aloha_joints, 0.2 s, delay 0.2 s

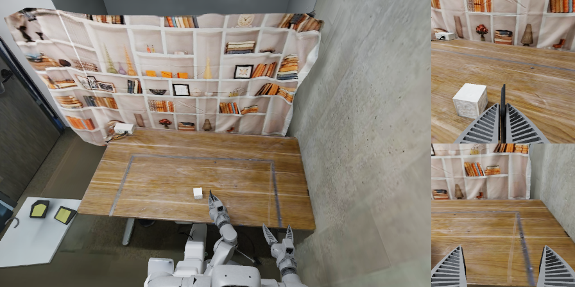R joints -128 3 8 -162 5 -17 6, 332 -256 205, 92 1 -39, 0 -100 -1, 119. L joints 66 -11 30 -104 -2 22 51, 542 86 74, 85 32 -42, 35 -94 0, 8. Camera -69 68 1366, 63 0 -78, 3 -100 2
[1.159, -0.195, 0.530, -1.821, -0.026, 0.377, 0.897, 0.07, -2.235, 0.045, 0.136, -2.832, 0.093, -0.300, 0.104, 0.99]

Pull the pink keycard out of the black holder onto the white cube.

[1.205, -0.154, 0.523, -1.997, -0.070, 0.487, 0.819, 0.00, -2.114, 0.032, 0.187, -2.784, 0.257, -0.401, 0.209, 0.81]
